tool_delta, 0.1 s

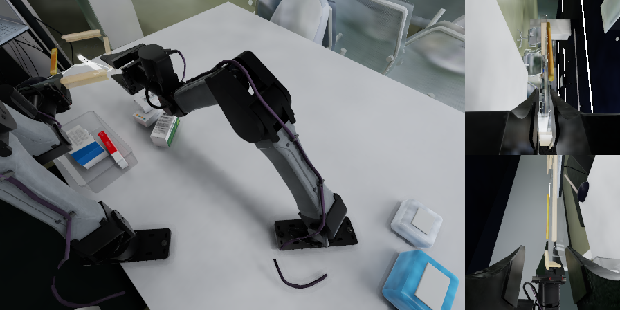R -330 359 508, -78 -1 62, 0 100 2, 55. L -471 377 470, -37 2 93, -1 -100 1, 14. Camera 552, 2 85 53, 100 -3 0

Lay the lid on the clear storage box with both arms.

R500514507495500501501 L500500500500500500486
